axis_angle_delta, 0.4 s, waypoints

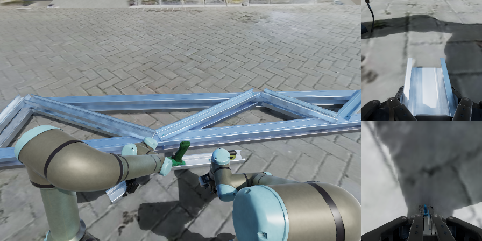R 331 -159 15, 0 0 -100, 95 32 0, 9. L 348 325 18, -44 55 -71, 78 63 0, 75. Camera -112 15 985, 71 -1 -71, -3 -100 -1

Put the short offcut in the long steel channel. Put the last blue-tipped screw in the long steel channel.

right position: 5.4 0.9 4.0; rotation: 0.00 0.01 1.00 16.8; gripper: 0.0
left position: 1.6 2.9 6.3; rotation: -0.35 -0.84 0.42 14.6; gripper: 3.5
